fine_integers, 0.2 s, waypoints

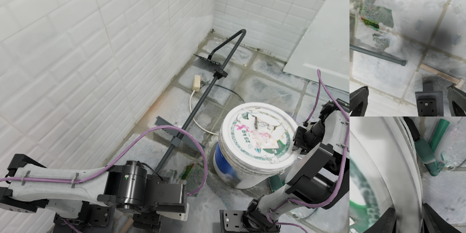R 235 -486 352, 0 1 -100, -50 -87 -1, 24. L 9 25 439, 11 -15 -98, -98 14 -13, 80. Camera -108 -19 1077, 55 1 -84, 4 -100 2
23484,-48567,35240,-30239,8124,81,2371,905,2501,43882,20237,-23617,2881,7998

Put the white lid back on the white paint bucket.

23408,-48916,34313,-30007,7920,-115,0,918,2499,43890,20242,-23611,2884,8014
